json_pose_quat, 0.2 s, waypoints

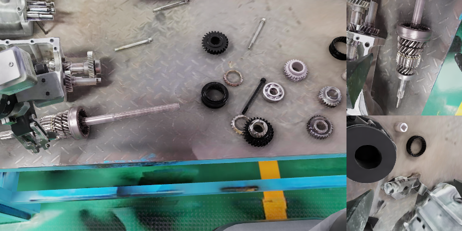R 384 -178 247, 40 20 -89, 63 65 43, 88. L 273 598 182, 34 -12 -93, -91 -28 -29, 88. Camera 10 389 710, 42 -2 -91, -5 -100 0
{"right": {"position": [0.384, -0.178, 0.247], "rotation": [0.151, 0.382, 0.895, 0.176], "gripper": 0.088}, "left": {"position": [0.273, 0.598, 0.182], "rotation": [0.056, -0.783, 0.596, -0.172], "gripper": 0.088}}

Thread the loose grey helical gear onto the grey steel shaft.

{"right": {"position": [0.394, -0.070, 0.204], "rotation": [0.176, 0.174, 0.964, 0.099]}, "left": {"position": [0.267, 0.600, 0.167], "rotation": [0.092, -0.735, 0.665, -0.099]}}
